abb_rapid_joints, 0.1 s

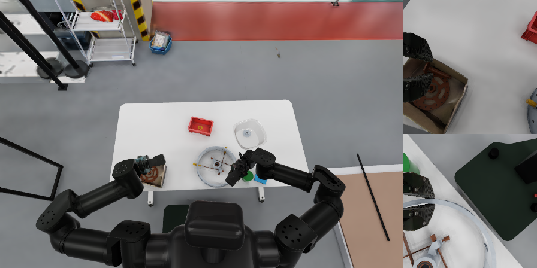R joints -63 -58 91 -117 15 9 70, 314 -166 45, -14 12 -98, 64 77 0, 9. L joints -38 76 -52 -144 15 76 -33, 386 302 137, 37 -3 -93, -89 -28 -35, 23. Camera 69 41 1227, 41 -2 -91, -2 -100 2
T_ROB_R: MoveAbsJ [-63.1,-58.1,90.6,-116.9,15.1,9.1,70.5], vmax, fine, tool0;
T_ROB_R: g_MoveTo 8.5;
T_ROB_L: MoveAbsJ [-38.3,75.6,-52.0,-144.4,15.0,76.2,-32.9], vmax, fine, tool0;
T_ROB_L: g_MoveTo 22.7;

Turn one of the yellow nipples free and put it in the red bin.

T_ROB_R: MoveAbsJ [-65.7,-56.6,91.2,-110.2,15.9,-2.9,71.5], vmax, fine, tool0;
T_ROB_R: g_MoveTo 0.0;
T_ROB_L: MoveAbsJ [-38.4,71.9,-45.5,-142.5,23.3,78.6,-35.7], vmax, fine, tool0;
T_ROB_L: g_MoveTo 23.1;
